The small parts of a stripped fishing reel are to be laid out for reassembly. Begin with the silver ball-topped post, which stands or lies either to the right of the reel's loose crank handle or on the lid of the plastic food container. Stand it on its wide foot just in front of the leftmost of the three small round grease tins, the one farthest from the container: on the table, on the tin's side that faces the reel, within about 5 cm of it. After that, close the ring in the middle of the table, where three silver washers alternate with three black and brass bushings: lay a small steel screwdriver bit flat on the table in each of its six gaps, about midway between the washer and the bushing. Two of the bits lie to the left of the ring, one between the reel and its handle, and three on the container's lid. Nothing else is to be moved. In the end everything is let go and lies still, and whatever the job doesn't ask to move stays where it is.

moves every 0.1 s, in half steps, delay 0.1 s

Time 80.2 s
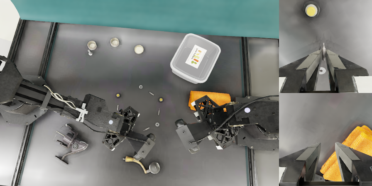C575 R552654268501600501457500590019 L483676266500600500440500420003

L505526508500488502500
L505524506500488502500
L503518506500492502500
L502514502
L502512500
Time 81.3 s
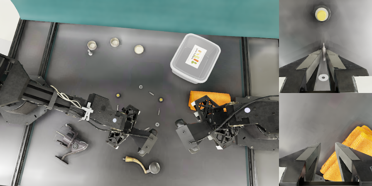C575 R552654268501600501457500590019 L484680267499600500447499415003

hold
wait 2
L500504500
L500510500
L500510500500500500514
L498506500500500502511
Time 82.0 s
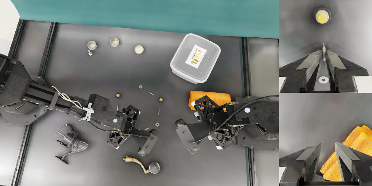C575 R552654268501600501457500590019 L484681267499600500447500415005

L488488503500496502513
L480470506502492502507
L463458509500478502500
L447452511500466500500
L431464514500460500500
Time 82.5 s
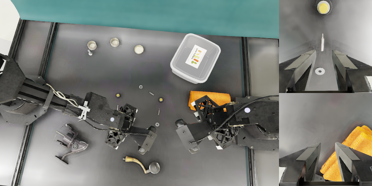C575 R552654268501600501457500590019 L481677268499600500456499410020

L425474515500460500500
L421486513500462502500
L421492513500460502500
L419498511502462502500
L417502511502462502500
